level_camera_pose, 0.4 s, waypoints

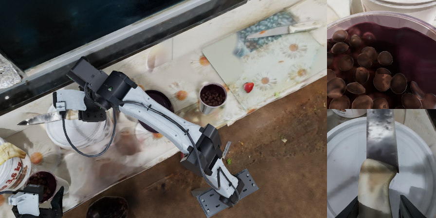R -244 733 232, -61 79 -6, -18 -6 98, 37. L -343 801 13, 8 57 82, 100 0 -9, 79. Camera 957, 0 95 31, 100 0 0
R439683308439579494482494598037 L414700253508557582600500491079

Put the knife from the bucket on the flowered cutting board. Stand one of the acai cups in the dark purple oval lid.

R447684311439579495486495599032 L414700254507556582600501491074
